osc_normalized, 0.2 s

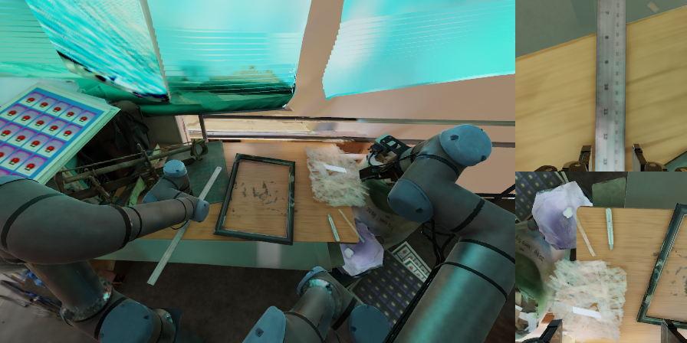R 369 -385 419, 47 0 -88, -1 100 -1, 87. L 467 291 25, 0 1 -100, 31 95 1, 40. Camera -79 -6 959, 65 -1 -76, 1 -100 2

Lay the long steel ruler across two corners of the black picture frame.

[0.000, 0.000, 0.000, 0.000, 0.000, 0.000, -1.00, 0.000, -0.002, -0.011, 0.000, 0.000, 0.000, 0.08]
